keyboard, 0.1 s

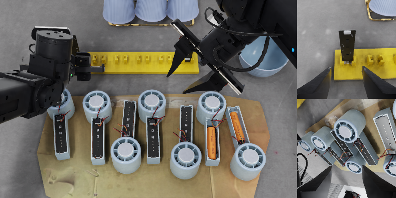R 57 546 402, -58 81 -7, 70 46 -55, 39. L -180 630 524, 0 59 81, 100 3 -2, 38. Camera 700, 0 83 55, 100 0 0

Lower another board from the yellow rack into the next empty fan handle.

-
